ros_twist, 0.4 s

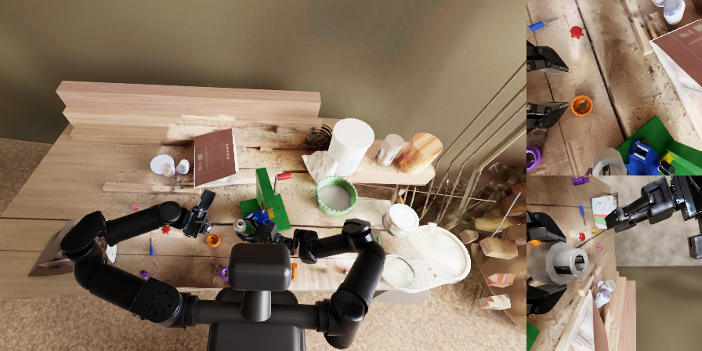R 381 85 138, 40 91 -9, 91 -41 -1, 56. L 351 245 196, 32 8 -94, -29 -94 -18, 41. Camera -110 -7 1276, 56 0 -83, 4 -100 2

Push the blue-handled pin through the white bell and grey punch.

right_twist: {linear: {x: 0.004, y: -0.106, z: -0.029}, angular: {x: -0.11, y: 0.03, z: 0.14}}
right_gripper: {position: 0.042}
left_twist: {linear: {x: -0.029, y: 0.100, z: -0.045}, angular: {x: -0.07, y: -0.01, z: 0.27}}
left_gripper: {position: 0.041}
